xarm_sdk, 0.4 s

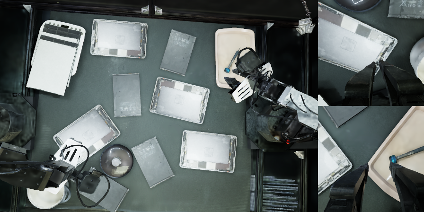R 163 -297 93, 44 37 -82, 64 -77 0, 31. L -109 222 97, 1 0 -100, -90 44 -1, 5. Camera 6 -12 840, 7 -6 -100, 0 -100 6
right.set_servo_cartesian([162.6, -297.4, 92.6, -179.8, -34.8, 39.5])
right.set_gripper_position(433)
left.set_servo_cartesian([-108.9, 221.7, 96.8, -179.6, 0.2, -116.2])
left.set_gripper_position(66)

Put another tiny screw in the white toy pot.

right.set_servo_cartesian([162.6, -297.5, 92.5, -179.7, -34.8, 39.5])
right.set_gripper_position(423)
left.set_servo_cartesian([-156.7, 260.3, 104.7, -180.0, -0.1, -123.4])
left.set_gripper_position(0)
